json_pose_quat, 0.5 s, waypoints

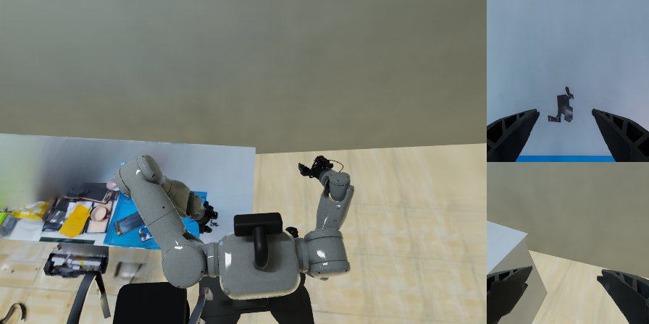R 463 -299 182, 78 23 -58, 26 -96 -3, 79. L 242 180 27, -4 -29 -96, -99 15 0, 60. Camera -128 49 1276, 49 -3 -87, -6 -100 0
{"right": {"position": [0.463, -0.299, 0.182], "rotation": [0.075, -0.881, -0.109, -0.454], "gripper": 0.079}, "left": {"position": [0.242, 0.180, 0.027], "rotation": [0.113, 0.643, -0.751, 0.098], "gripper": 0.060}}

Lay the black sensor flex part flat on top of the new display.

{"left": {"position": [0.243, 0.181, 0.013], "rotation": [0.112, 0.644, -0.751, 0.098], "gripper": 0.034}}
